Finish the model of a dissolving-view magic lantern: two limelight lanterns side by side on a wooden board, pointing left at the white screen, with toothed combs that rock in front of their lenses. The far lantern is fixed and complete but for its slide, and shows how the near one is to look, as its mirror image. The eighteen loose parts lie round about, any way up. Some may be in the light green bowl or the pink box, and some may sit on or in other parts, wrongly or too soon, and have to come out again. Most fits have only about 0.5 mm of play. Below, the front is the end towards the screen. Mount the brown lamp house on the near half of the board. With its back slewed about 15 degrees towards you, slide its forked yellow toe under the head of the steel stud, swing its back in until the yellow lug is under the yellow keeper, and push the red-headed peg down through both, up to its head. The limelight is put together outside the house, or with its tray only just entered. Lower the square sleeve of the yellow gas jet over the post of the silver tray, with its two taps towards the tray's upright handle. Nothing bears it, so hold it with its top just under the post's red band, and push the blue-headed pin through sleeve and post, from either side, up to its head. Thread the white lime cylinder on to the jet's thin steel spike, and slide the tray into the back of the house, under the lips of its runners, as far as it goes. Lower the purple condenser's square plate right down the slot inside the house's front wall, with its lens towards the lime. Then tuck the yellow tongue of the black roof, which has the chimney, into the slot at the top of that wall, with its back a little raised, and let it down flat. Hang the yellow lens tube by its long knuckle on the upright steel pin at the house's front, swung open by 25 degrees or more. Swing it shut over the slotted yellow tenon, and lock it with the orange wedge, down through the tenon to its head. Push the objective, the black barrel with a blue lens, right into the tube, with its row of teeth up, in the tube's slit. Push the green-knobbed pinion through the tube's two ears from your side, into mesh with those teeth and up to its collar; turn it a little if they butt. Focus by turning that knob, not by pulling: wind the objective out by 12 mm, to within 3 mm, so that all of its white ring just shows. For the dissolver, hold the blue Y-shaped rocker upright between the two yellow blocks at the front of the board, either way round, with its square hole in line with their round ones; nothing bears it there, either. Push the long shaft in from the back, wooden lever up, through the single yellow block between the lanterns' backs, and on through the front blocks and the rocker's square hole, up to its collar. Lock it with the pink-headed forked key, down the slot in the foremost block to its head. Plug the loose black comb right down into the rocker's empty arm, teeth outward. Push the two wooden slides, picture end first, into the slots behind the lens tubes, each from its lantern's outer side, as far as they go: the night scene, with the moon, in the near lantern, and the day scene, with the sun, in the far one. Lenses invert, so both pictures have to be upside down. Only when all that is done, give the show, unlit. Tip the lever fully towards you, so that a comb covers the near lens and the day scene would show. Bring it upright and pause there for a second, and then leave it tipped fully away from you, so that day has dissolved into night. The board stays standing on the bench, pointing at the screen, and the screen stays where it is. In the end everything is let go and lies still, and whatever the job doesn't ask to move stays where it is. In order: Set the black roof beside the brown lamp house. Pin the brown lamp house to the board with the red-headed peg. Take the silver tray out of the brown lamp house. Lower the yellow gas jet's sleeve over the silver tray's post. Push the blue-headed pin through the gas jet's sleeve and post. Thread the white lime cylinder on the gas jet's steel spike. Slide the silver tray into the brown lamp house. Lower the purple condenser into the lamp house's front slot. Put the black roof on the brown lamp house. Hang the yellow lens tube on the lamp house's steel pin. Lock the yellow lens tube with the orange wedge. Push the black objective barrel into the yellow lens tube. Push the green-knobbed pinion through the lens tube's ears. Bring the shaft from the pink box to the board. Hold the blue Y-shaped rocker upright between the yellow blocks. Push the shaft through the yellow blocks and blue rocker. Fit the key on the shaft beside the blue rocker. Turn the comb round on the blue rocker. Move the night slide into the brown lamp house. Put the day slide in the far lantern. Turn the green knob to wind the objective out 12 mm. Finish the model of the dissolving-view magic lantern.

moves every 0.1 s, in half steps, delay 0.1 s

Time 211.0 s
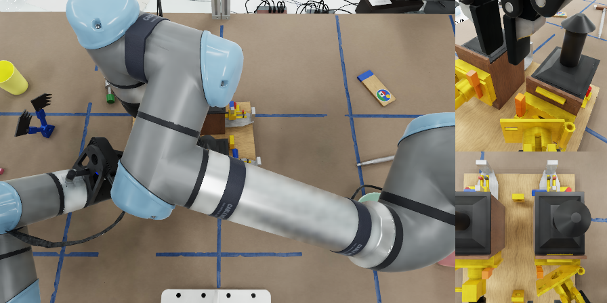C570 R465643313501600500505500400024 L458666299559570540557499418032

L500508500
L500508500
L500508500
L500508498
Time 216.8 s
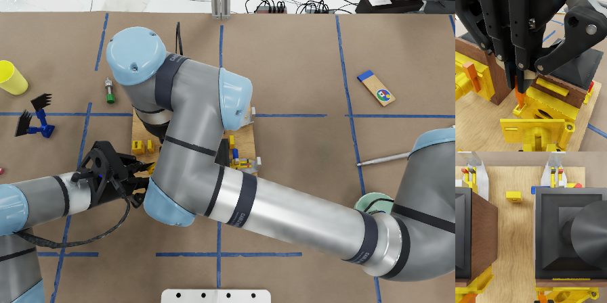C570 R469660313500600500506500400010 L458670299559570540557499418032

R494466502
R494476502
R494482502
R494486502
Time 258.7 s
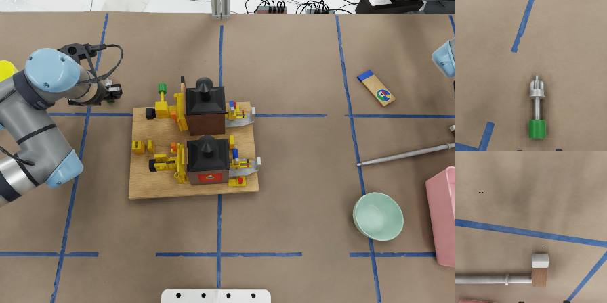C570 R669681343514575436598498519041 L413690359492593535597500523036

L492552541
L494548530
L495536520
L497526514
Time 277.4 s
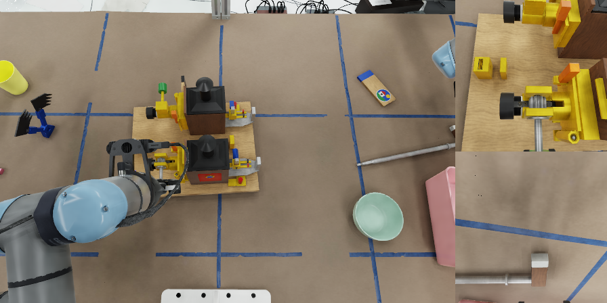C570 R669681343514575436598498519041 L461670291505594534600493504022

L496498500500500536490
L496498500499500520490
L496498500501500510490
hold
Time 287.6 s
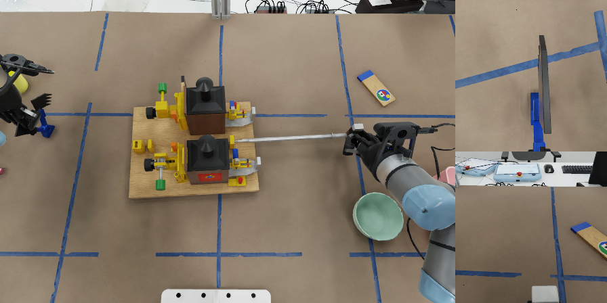C570 R585681329496564577600501504024 L367686332494598480596500472013

R488498499
R488498499
R490498499
R490498499
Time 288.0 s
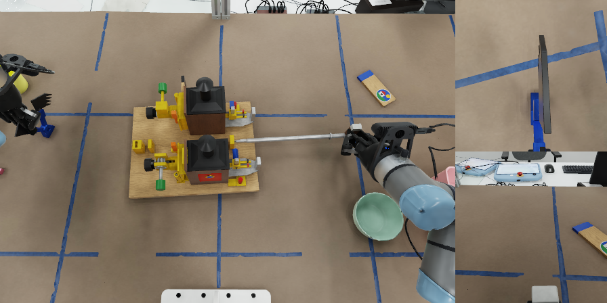C570 R584681329496564577600501504024 L367686332494598480596500472013

R490498499
R490498499
R490498499
R488498499
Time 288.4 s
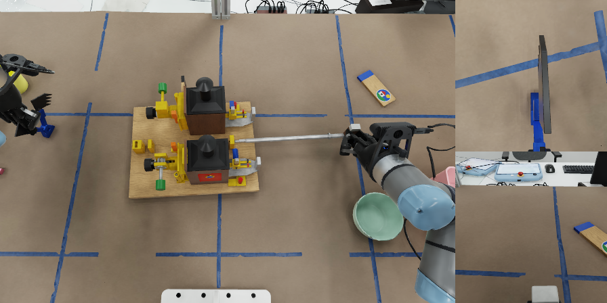C570 R583681329496564577600501504024 L367686332494598480596500472013

R488496497
R490496497
R492496498
R494498498
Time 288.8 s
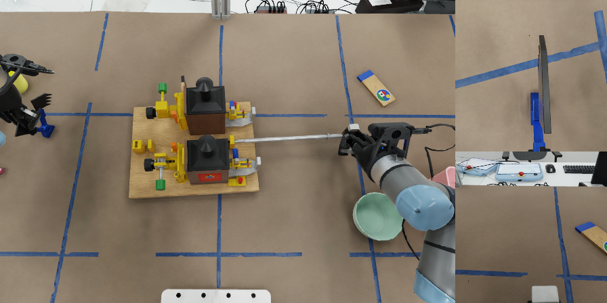C570 R582681329496564577600501504024 L367686332494598480596500472013

R494498498
R496498498
hold
hold
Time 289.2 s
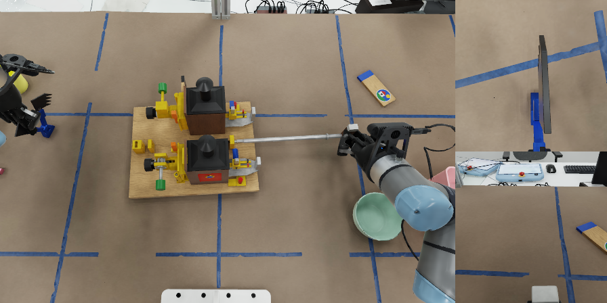C570 R582680329496564577600501504024 L367686332494598480596500472013

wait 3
R498502502
hold
R496502502
R494502502
R494502502
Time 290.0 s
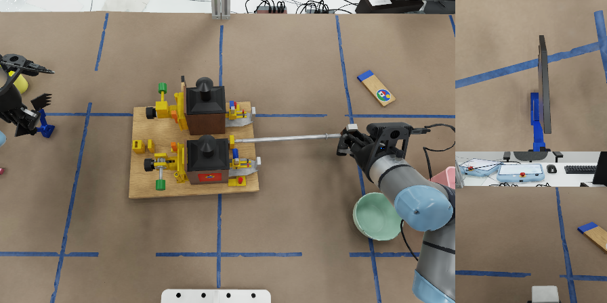C570 R581680329496564577600501505024 L367686332494598480596500472013

R494502500
R494502500
R494504500
R494502500
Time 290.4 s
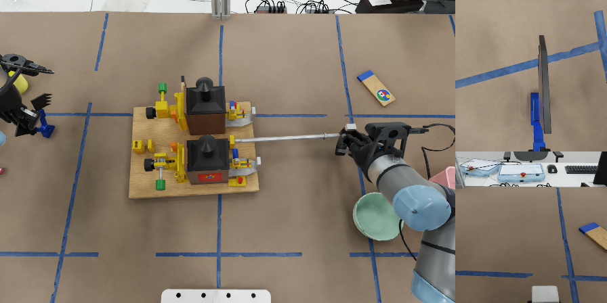C570 R580680329496564577600501505024 L367686332494598480596500472013

R494502500
R494502500
R492502500
R494502500
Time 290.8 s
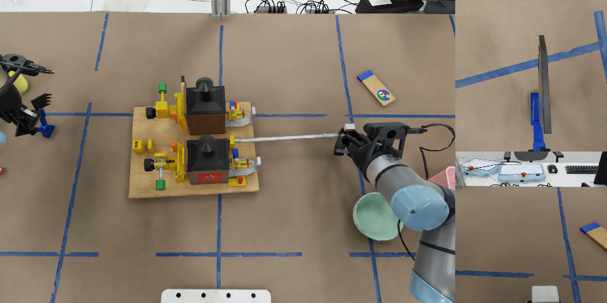C570 R579680329496564577600501504024 L367686332494598480596500472013

R494502500
hold
hold
hold
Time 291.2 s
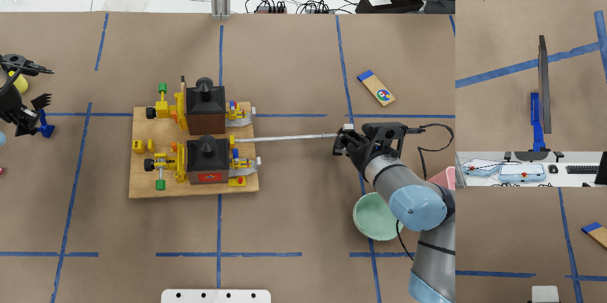C570 R578680329496564577600501505024 L367686332494598480596500472013

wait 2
R496502500
R490502499
R484502499
R480502499
R478502499
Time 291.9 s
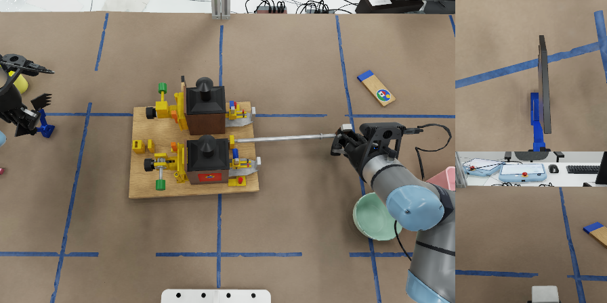C570 R577680329496564577600501504024 L367686332494598480596500472013

R478500499
R478500499
R478500497
R482500499
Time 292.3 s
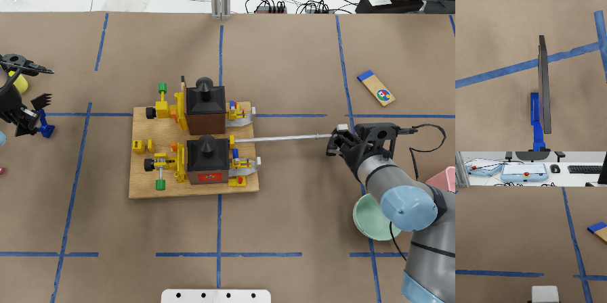C570 R574680329496564577600501504024 L367686332494598480596500472013

R488500499
R492500498
hold
hold
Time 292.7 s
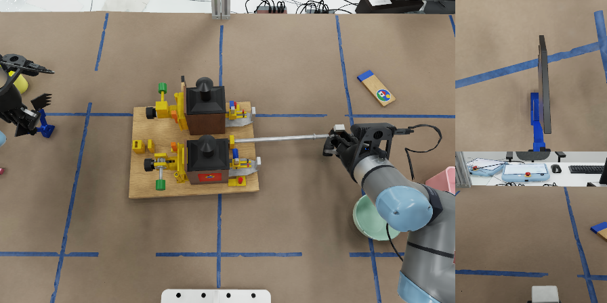C570 R573681329496564577600501504024 L367686332494598480596500472013

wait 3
R490498499 L500476498
R480498499 L500452498
R470498498 L504430498
R464496498 L506414500
R456498499 L546422491500494498490
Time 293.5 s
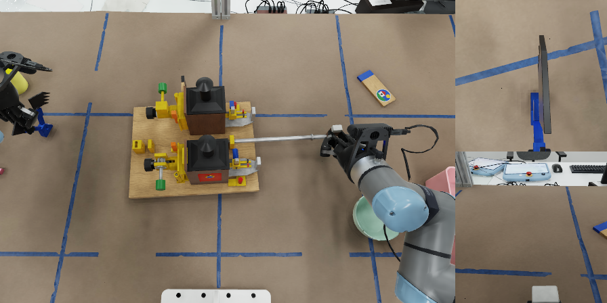C570 R571681328496564576600501505024 L367682332494598480596500472013

R450498499 L583432483500490498490
R444498497 L621448475502486498490
R442498498 L646458469502482500490
R440498498 L668466464502480500490
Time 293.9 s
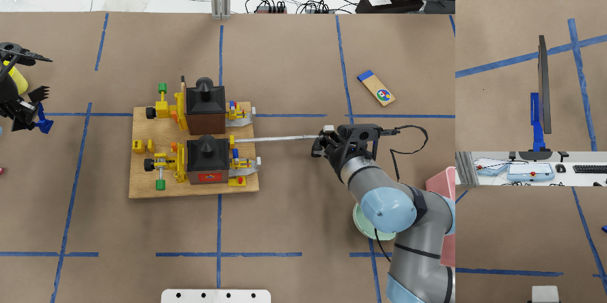C570 R566680328496564576600501505024 L373674331495598480597500475013

R440500498 L680470461502480500490
R440500498 L688472459500478498490
R440500498 L694472456500478498490
R440502498 L690472457500478498490
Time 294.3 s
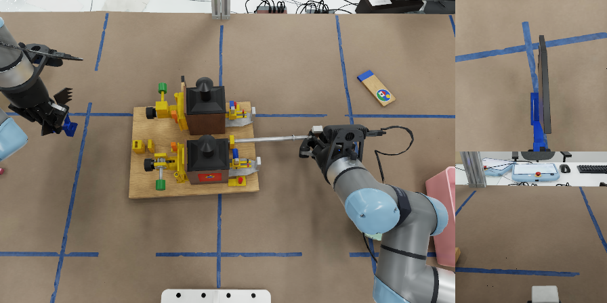C570 R558680328496564576600501505024 L393671326496598480599500483013

R440502500 L686472459500478498490
R440502500 L682472459502478500490
R440502500 L682474459502478500490
R440500498 L680474459502478500490
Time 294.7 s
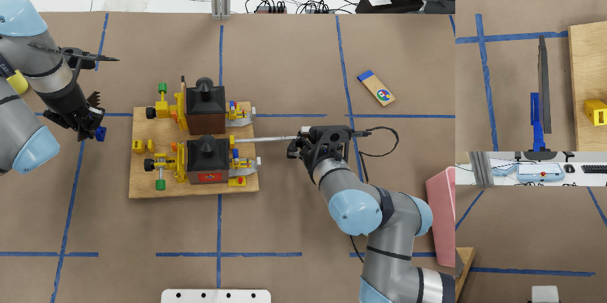C570 R551680327496564576600501505024 L416668321499598480600500492013

R440500498 L678476459500478498490
R440500498 L642494467500482498490
R440500498 L607512476500488498490
R440502498 L567518484500492500490
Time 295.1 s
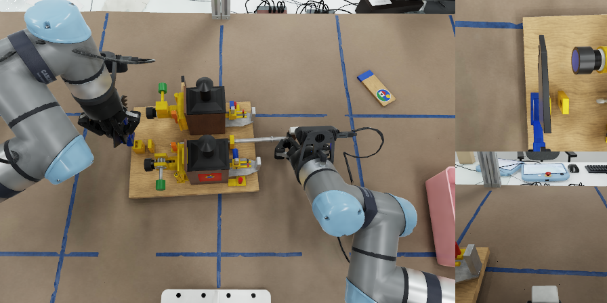C570 R542680327496564576600501505024 L439665316501598480600499502013

R440502498 L540514492
R454502499 L522508497
R470502500 L510504499
R482500501 L506500500
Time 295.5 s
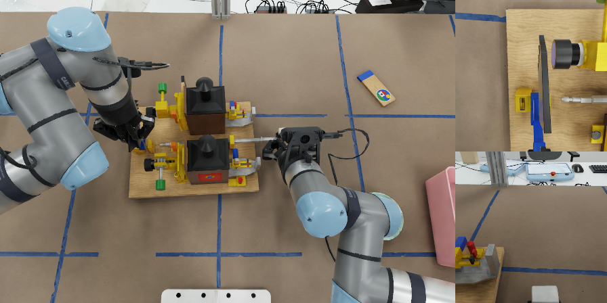C570 R536680326496564576600501505024 L444667315501598480600500505013

R492500502
hold
hold
hold
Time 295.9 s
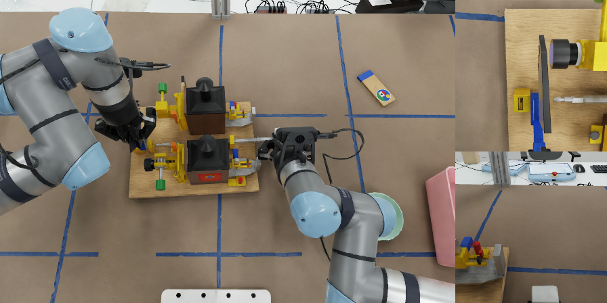C570 R533680326496564576600501505024 L445667314501598480600500505013

R504500502
R504500500
R504500500
R504500500
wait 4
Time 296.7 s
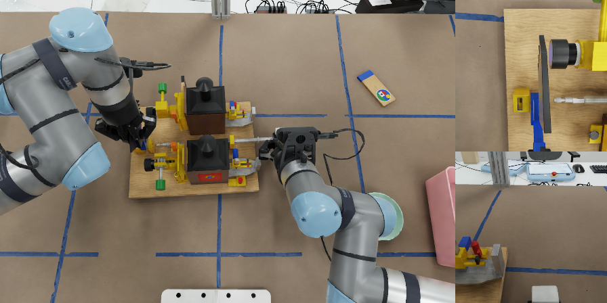C570 R534680327496564577600501504024 L445667314502598481600499505013

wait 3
L498502500
L498504500
L498506500
L498508500
L498510500
L498510500
L500510500
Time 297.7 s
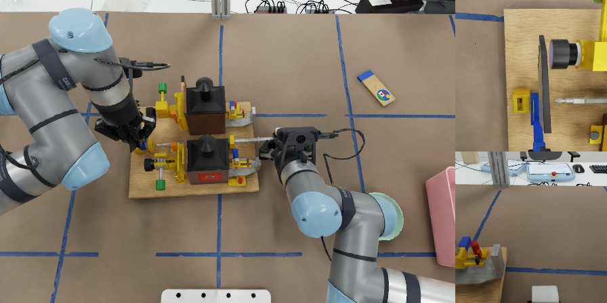C570 R534680327496564577600501504024 L445668315502598481600499505013

L500510500
L500512500
L500512498
L500510498
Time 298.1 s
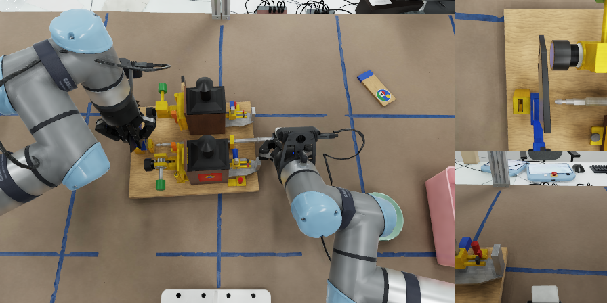C570 R534680327496564577600501504024 L445668315502598481600499505013

L500510498
L500510498
L500512498
L500512498
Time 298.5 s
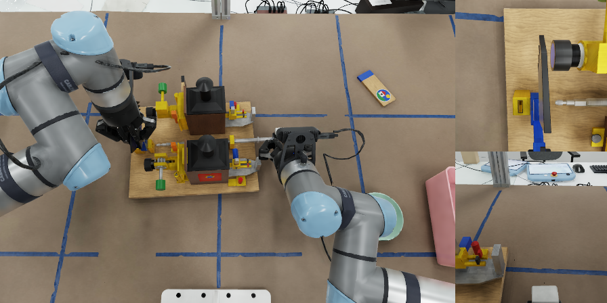C570 R534680326496564577600501504024 L445669315502598481600499505013

L500510498
L500508498
L500506498
L500506498
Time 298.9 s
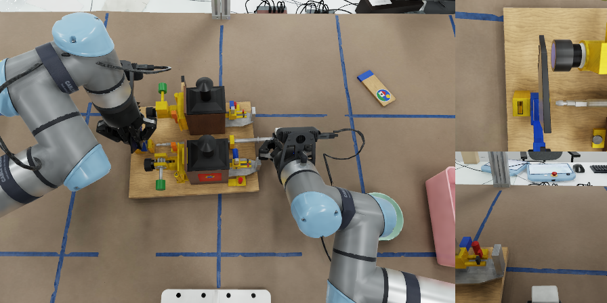C570 R534680326496564577600501504024 L445670315502598481600499505013

L500504500
hold
hold
hold
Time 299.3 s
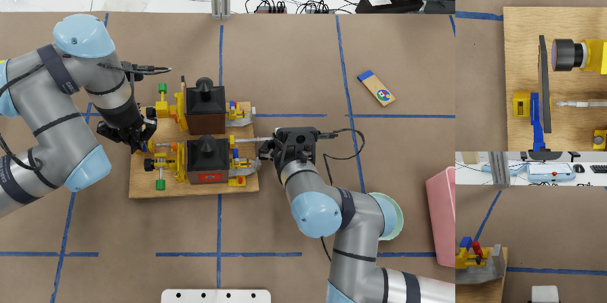C570 R534680326496564577600501504024 L445671315502598481600499505013

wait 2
R498500500 L500506500
R494500500 L500512500
R490500501 L500518500
R486502501 L500524500
R484502501 L500526500
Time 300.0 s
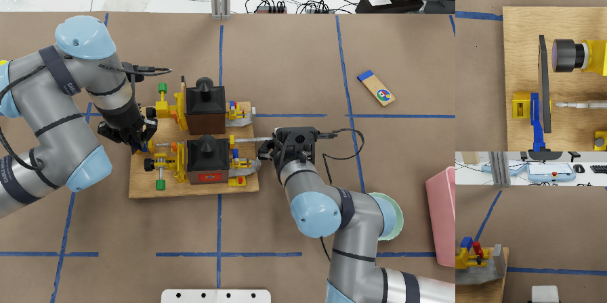C570 R533680326496564577600501504024 L445672315501598481600499505013

R484502501 L500528500
R484502499 L500528500
R484500499 L500528498
R488500499 L500520498
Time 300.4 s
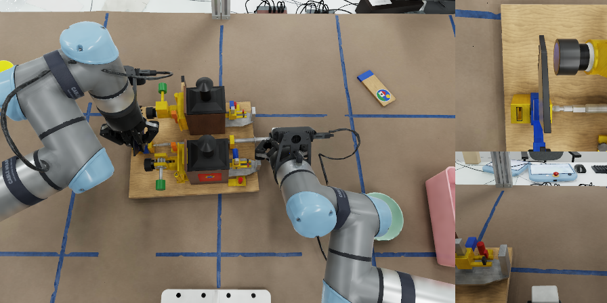C570 R531680327496564577600501505024 L445675315502598481600499505013

R492500498 L500514498
R494502500 L500508498
L500504500
hold
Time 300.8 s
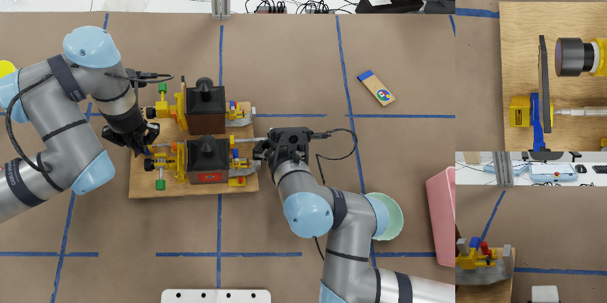C570 R530680326496564577600501505024 L445677315502598481600499505013

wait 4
R498500500
R496500498
R492500498498500500490
R488500499
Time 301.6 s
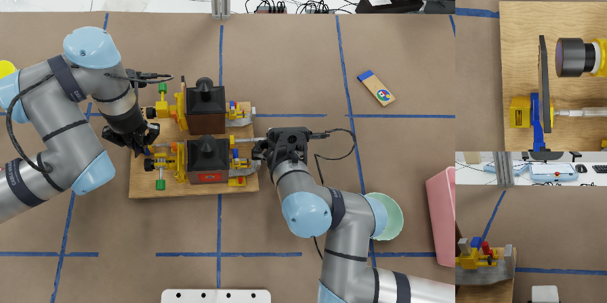C570 R530680327496564577600501504024 L445677315502598481600499505013

R484500499
R482500499
R484500499
R484500499
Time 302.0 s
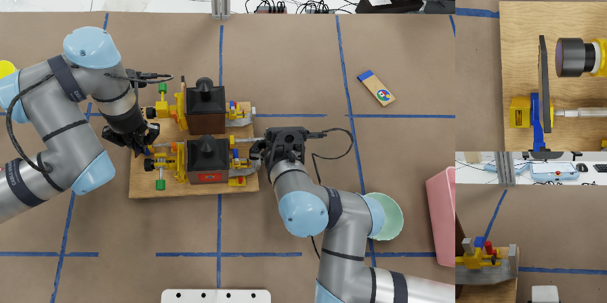C570 R528680326496565576600501504024 L445677315502598481600499505013

R484500499
R484500497
R484500497
R484500495
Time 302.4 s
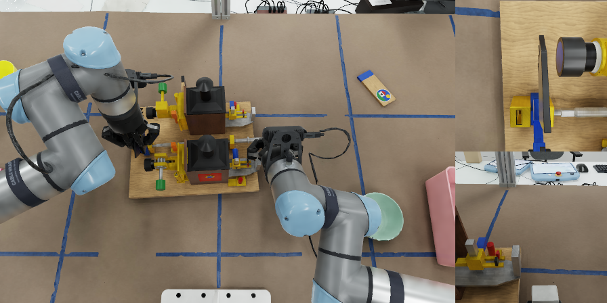C570 R527680327496565576600501504024 L445677315501598480600500505013

R488500497
R488500497
R488500497
R490500497
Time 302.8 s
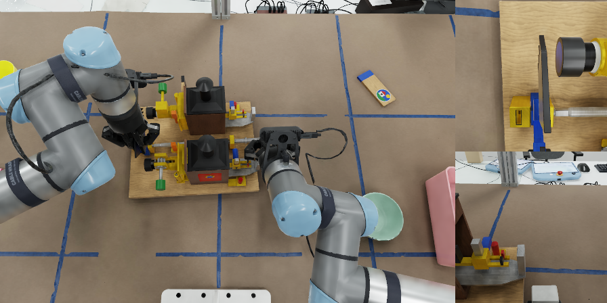C570 R525680327496565576600501504024 L445677315502598480600499505013

R492500496
R492500498
R492500498
R490500499
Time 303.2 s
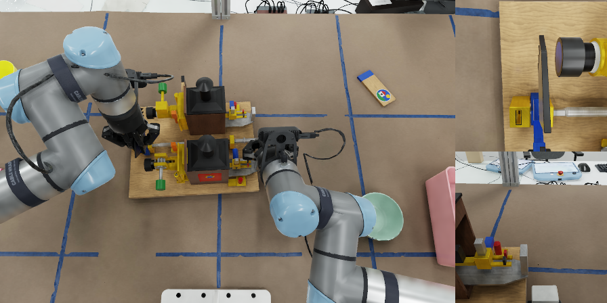C570 R524680326496565576600501504024 L445677315502598480600499505013

R492500498
R492500498
R492500498
R490500499
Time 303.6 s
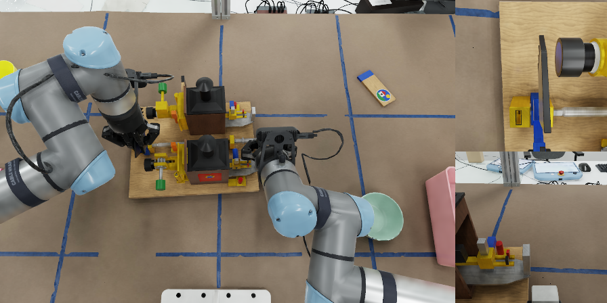C570 R523680326496565576600501504024 L445677315502598481600499505013

R492500498
R492500498
hold
hold
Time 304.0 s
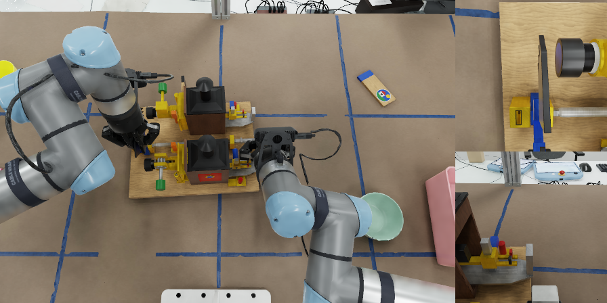C570 R522680326496565576600501504024 L445677315502598481600499505013

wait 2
R498500498
R496500498504500500490
R496500498
R496500498510500499490
R496500496512500501490
R494500498510500501490
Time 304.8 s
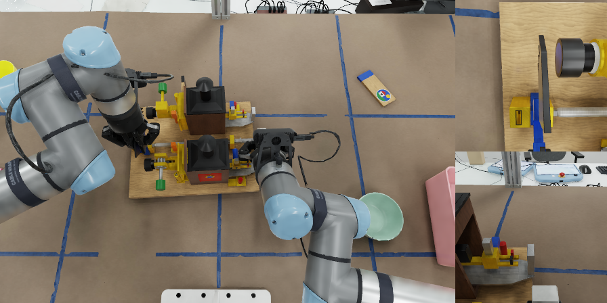C570 R522680326496563577600501504024 L445677315502598481600499505013

R494500498506500502490
R496500500500500500490
R496498500494500500490
R494500500
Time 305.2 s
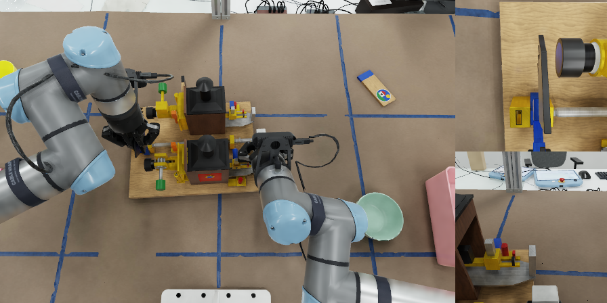C570 R521681326496561579600501504024 L445677315502598481600499505013

R492500500496500500490
R490500499
R490500499
R490500499
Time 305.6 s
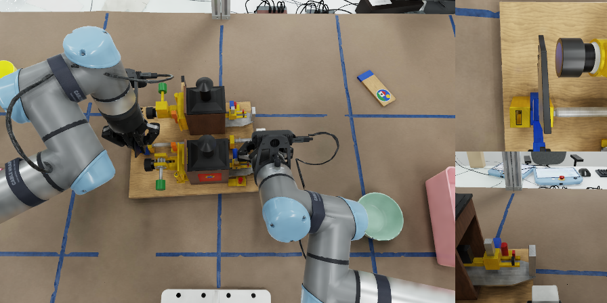C570 R521680326496562578600501504024 L445677315502598481600499505013

R490500499
R490500499
R490500499
R500500500
hold
R510500503
R510500503
R510500503
R508500504
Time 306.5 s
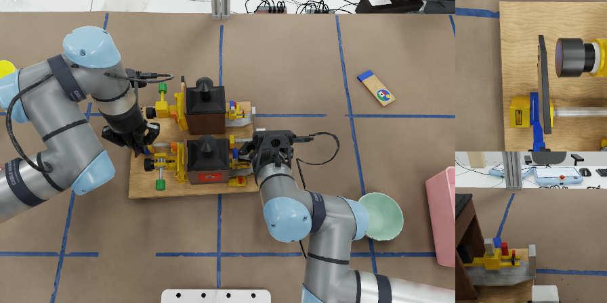C570 R521681326496562578600501504024 L445677315502598480600499505013

R508500504
R506500502
R506500502
R508500504
R510500503
R510500503
R510498503
R508498504
R508500502
R506500502
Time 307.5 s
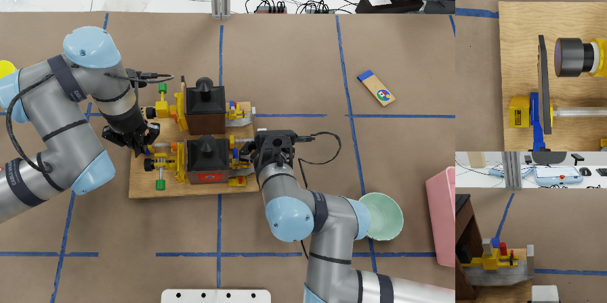C570 R522681326496562578600502504024 L445677315502598481600499505013

R506500502
R506500502
R506500502
R506500502
R506500502
R506500504
R504500504
R504500504
R504500502
R504500502
R502500502
R500500502
R498500502504502498490
R498500500508502498490
R496500500508500498490
R496500500508500500490
R494500500502500500490
R492500500496500500490
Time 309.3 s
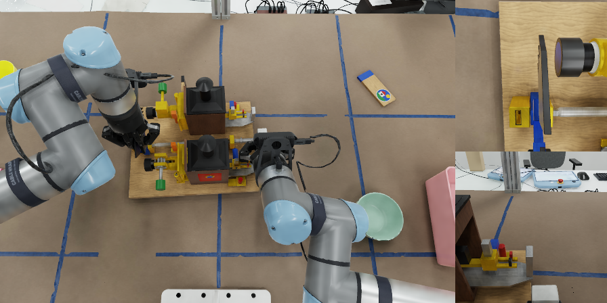C570 R522681326497560580600500504024 L445677315502598481600499505013

R490500501
R490500501
R490500499498500500490
R490500497
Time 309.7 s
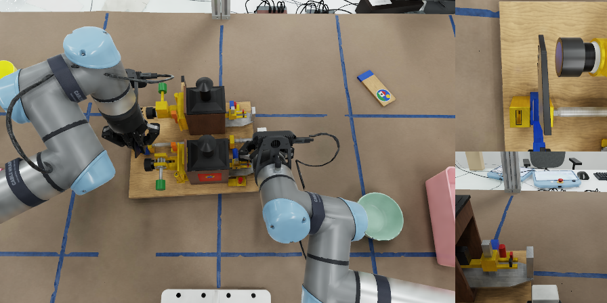C570 R522680327497561579600500504024 L445677315502598480600499505013

R490500497
R490500497
R492500496
R492500498
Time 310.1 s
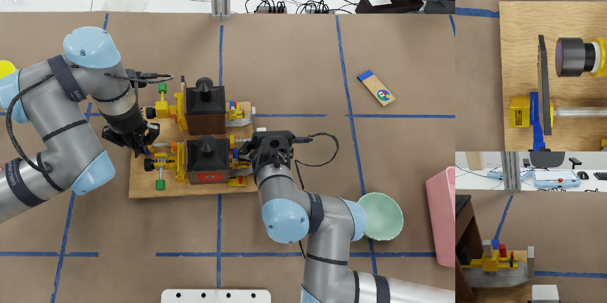C570 R522681327497561579600500504024 L445677315502598480600499505013

R494500498
R494500498
R494500498
R494500498
R494500498
R494500498
R494500498
R494500498
R494500498
R494500498
R500500498508500500490
R508500500516502499490
R508498498516502499490 L500500498
R510498497516500499490
R508500500512500499490
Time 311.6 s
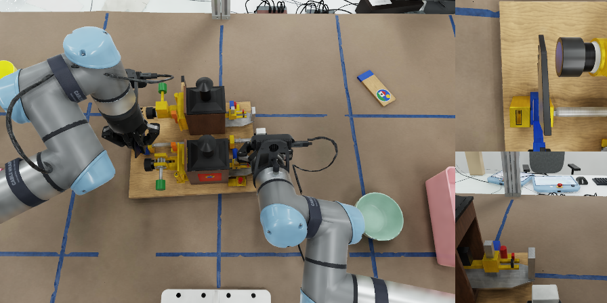C570 R521680326498557582600500503024 L445677315502598480600499505013

R506500502508500500490
R502500502
R500500502 L502500498
R498500502
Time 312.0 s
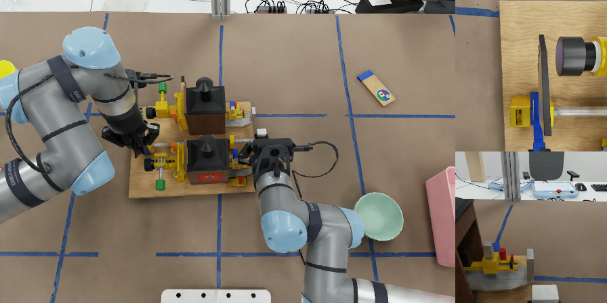C570 R522680326497554584600500503024 L445677314502598480600499505013

R498500502498500498490
L502498498
L502496498
L502496500
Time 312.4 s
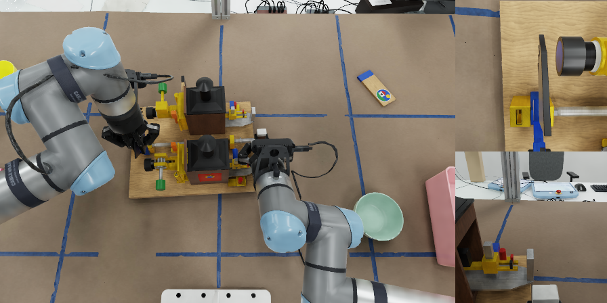C570 R522681326498554584600499503024 L445677314501598481600499505013

R498500500 L502496502
L500498504
L500500504
L502500504
L502502502
hold
R498500500502500500490 L502502500
L502500500
L502498498
R496500500498500500490 L500498500
